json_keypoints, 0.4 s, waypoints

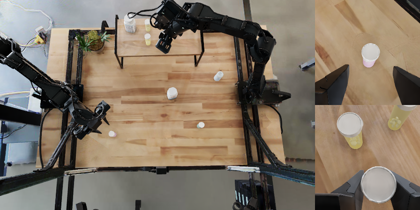R 217 -14 204, 23 46 -86, 90 -44 0, 23. L -170 261 98, -42 -48 -77, -75 66 1, 47. Camera -261 15 983, 21 0 -98, -2 -100 0
{"right": {"points": [190.1, -68.9, 307.1, 198.0, -4.6, 203.9, 236.8, -23.6, 204.0]}, "left": {"points": [-119.6, 318.3, 190.6, -195.5, 283.0, 98.4, -145.3, 239.2, 97.9]}}

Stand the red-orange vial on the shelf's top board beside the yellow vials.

{"right": {"points": [189.8, -68.2, 290.2, 203.4, -6.5, 187.1, 230.2, -19.4, 187.1]}, "left": {"points": [-134.2, 302.0, 163.3, -210.8, 267.3, 71.3, -160.7, 222.8, 70.8]}}
